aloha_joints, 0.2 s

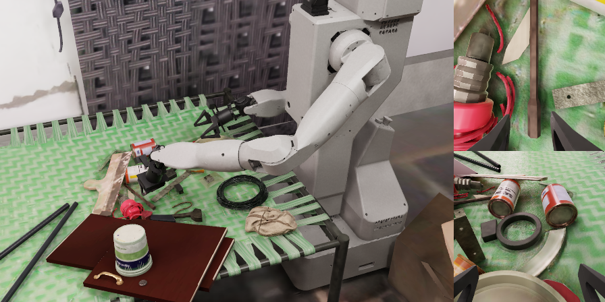R joints 32 -4 -3 127 -4 -27 0, 437 -252 128, 93 -1 -38, -1 -100 2, 89. L joints 62 22 -84 -63 32 42 32, 717 -22 56, 23 -34 -91, -93 -36 -10, 37. Camera 980 1557 1314, -28 -77 -56, -94 34 0
[1.083, 0.382, -1.466, -1.097, 0.563, 0.731, 0.553, 0.41, 0.557, -0.063, -0.054, 2.208, -0.061, -0.466, 0.005, 0.99]

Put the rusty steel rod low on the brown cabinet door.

[1.085, 0.362, -1.470, -1.078, 0.561, 0.711, 0.566, 0.42, 0.557, -0.063, -0.054, 2.208, -0.061, -0.466, 0.005, 0.99]
